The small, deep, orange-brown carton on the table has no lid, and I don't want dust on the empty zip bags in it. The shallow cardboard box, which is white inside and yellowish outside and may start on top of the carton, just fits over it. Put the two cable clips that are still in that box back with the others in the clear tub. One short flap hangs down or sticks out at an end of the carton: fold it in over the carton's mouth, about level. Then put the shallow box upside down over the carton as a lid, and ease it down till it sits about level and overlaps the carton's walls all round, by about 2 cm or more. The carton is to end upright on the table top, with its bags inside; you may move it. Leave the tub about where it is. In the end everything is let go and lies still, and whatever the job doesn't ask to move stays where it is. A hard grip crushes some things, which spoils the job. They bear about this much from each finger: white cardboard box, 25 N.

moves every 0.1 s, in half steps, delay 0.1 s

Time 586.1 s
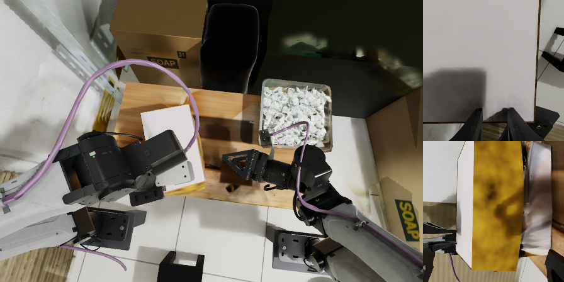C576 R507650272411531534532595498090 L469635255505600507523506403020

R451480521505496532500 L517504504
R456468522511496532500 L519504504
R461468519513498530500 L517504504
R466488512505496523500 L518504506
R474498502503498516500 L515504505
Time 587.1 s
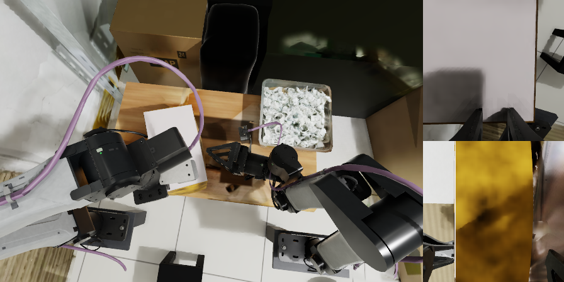C576 R496652277406514530515599500090 L471635256505600506523504403020

R492520500 L511504504
R492522500 L511504504
R492514500 L511504504
R494508499 L511504504
R496504499 L511504504
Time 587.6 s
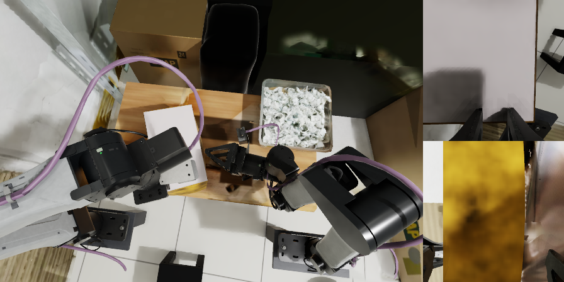C576 R495654277406514530514599500090 L471635256505600506523504403020

R498506498 L511504504
R498508498 L511504504
R498508498 L511504504
R498510498 L511504504
R498510498 L511504504
R498510498 L511504504
R498510498 L511504504
R498510498 L511504504
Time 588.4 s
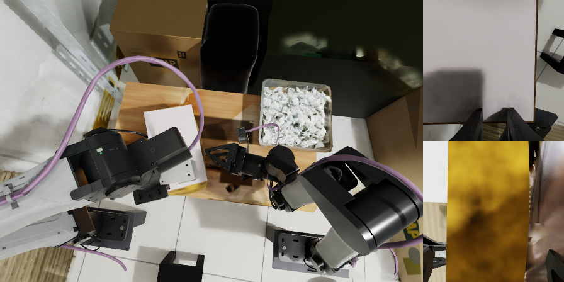C576 R495654277406513530514599500090 L471635256505600506523504403020

R498508498 L511504504
R498504498 L511504504
R500504498 L511504504
R500504498 L511504504
R500504498 L511504504
R500504498 L511504504
R500506498 L511504504
R499506496 L511504504
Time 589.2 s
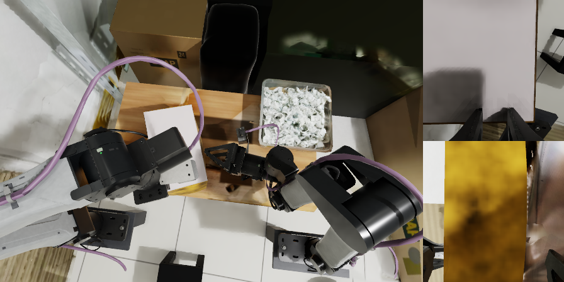C576 R495654277406513531514599500090 L471635256505600506523504403020

R499506496 L511504504
R499504496 L511504504
R502504498 L511504504
R502506498 L511504504
R502506498 L511504504
R502504498 L511504504
R495504497 L511506504
R491504496 L513510505
R487504497 L515512505
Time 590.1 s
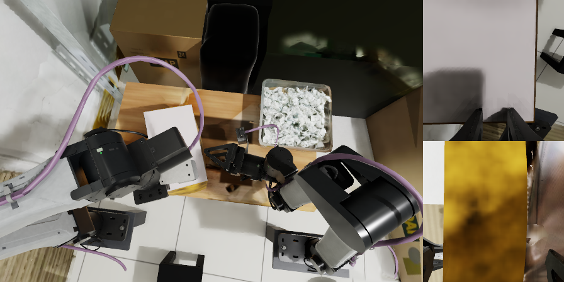C576 R494655277406513531514599500090 L471635256505600506523504403020

R487502499 L517514504
R486502503 L517516504
R488504503 L517520504
R486506501 L515522505
R487508499 L515524505
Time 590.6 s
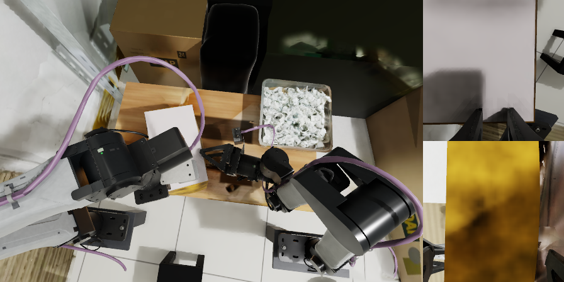C576 R491654277406512531513599501090 L471635256505600506523505403020

R492510500 L515524505
R496512501 L515524505
R498508502 L515524505
R498502500 L515524505
R498498500 L515524505
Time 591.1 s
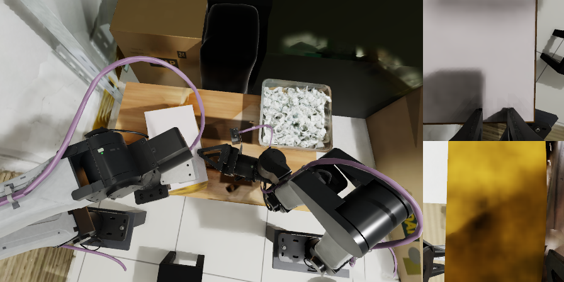C576 R490654276406512531513599500090 L471635256505600506523505403020

R498490498 L515524505
R498480500 L515524505
R496476501 L515524505
R498480500 L515524505
R496478499 L517524504
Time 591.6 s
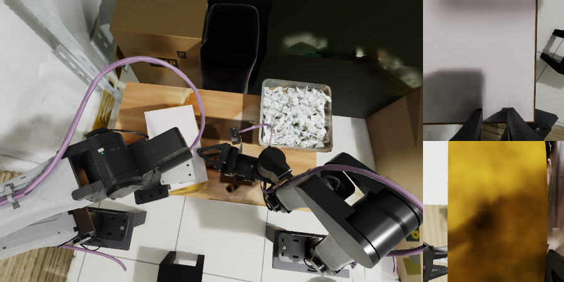C576 R490653276406515531515599498090 L471635256505600506523505403020

R496474499 L517524504
R496470499 L518524506
R496466499505498503500 L518524506
R494464499505498505500 L518524506
R493466497505498505500 L518522506
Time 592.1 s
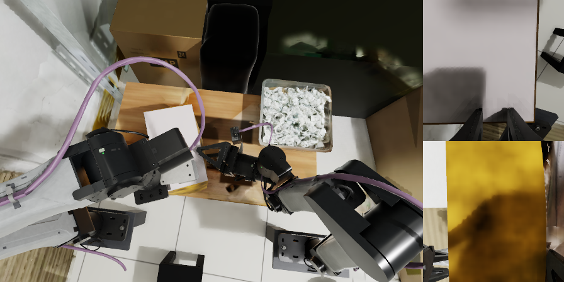C576 R490652277407517532517599496090 L471635256504600506523505403020

R493468497508496507500 L520522508
R493468497508496507500 L520522508
R491470498508496507500 L520522508
R491470498508496507500 L520522508
R491470498508496507500 L520522508
R493470497508496507500 L520522508
R491470498508496507500 L520522508
R493470497508496507500 L520522508
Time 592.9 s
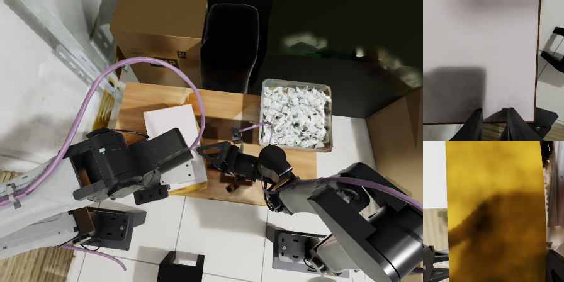C576 R490651277407517533517598496090 L471635256504600506523505403020

R493472497508496507500 L522522507
R493472497508496507500 L522522507
R493472497508496507500 L522522507
R493472497508496507500 L522522507
R493472497508496507500 L522522507
R493472497508496507500 L522522507
R493472497508496507500 L522522507
R493474497508496507500 L522522507
R494476499508496507500 L525522509
R494480499505498505500 L528520508
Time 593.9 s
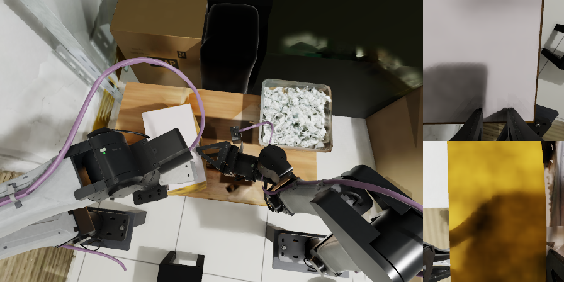C576 R490650276407517532516599496090 L470635256502600505522505403020

R494482499505498505500 L529520510
R496482501505498505500 L531520510501500494500
R496484501505498505500 L533520509501500494500
R496484501505498505500 L533520509503500493500
R496484501505498505500 L533520509502500491500
R496484501505498505500 L533520509500500492500
R496484501505498505500 L533520511502500491500
R496486501505498505500 L533520509502500491500
R496486501505498505500 L533520509502500491500
R496486501505498503500 L535520511502500491500
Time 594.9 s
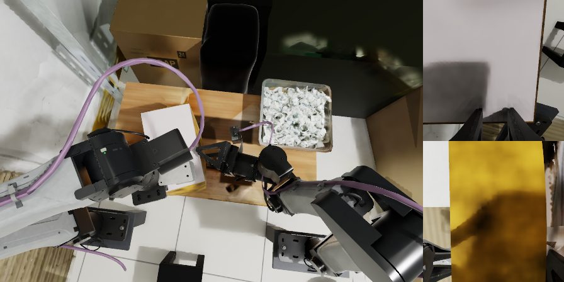C576 R490649276407516532515599497090 L469635255500600505522505403020

R496488501 L537520510502500491500
R498490500 L537520510502500491500
R498490502 L538520512502500489500
R498490502 L539520512502500489500
R498488502 L539520512502500489500
R500486502 L539520512502500489500
R501484504 L539518512502500489500
R503482503 L541518511502500489500
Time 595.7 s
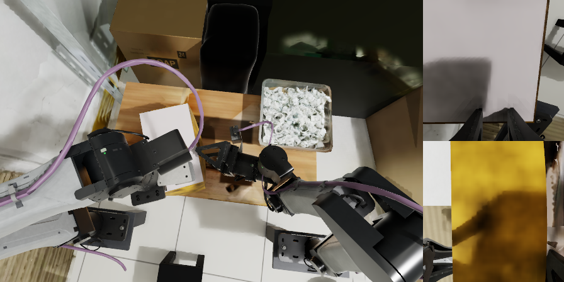C576 R490648276406515531515599498090 L468636255499600505522505403020

R503488503 L544518513501500487500
R503494505 L544518513501500487500
R503494505 L544516513501500487500
R503494505 L543516511501500487500
R501494506 L543516511501500487500
